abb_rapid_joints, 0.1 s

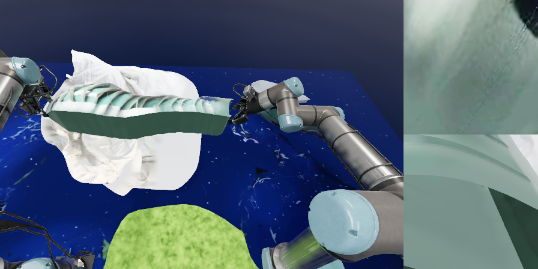R joints 88 -80 97 -120 -52 113, 601 -201 295, 20 61 -77, 94 -35 -3, 87. L joints 93 -75 72 -85 -102 -83, 589 584 336, -2 -21 -98, -100 7 0, 64. Camera 3 1 996, 57 -7 -82, -4 -100 6
T_ROB_R: MoveAbsJ [87.8,-80.4,97.1,-119.7,-52.2,113.3], vmax, fine, tool0;
T_ROB_R: g_MoveTo 87.4;
T_ROB_L: MoveAbsJ [93.0,-74.9,72.0,-85.4,-101.8,-82.5], vmax, fine, tool0;
T_ROB_L: g_MoveTo 63.5;

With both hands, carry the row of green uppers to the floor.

T_ROB_R: MoveAbsJ [84.9,-82.3,97.9,-116.4,-51.5,109.7], vmax, fine, tool0;
T_ROB_L: MoveAbsJ [90.2,-76.3,74.5,-87.3,-102.9,-85.0], vmax, fine, tool0;
T_ROB_L: g_MoveTo 24.4;
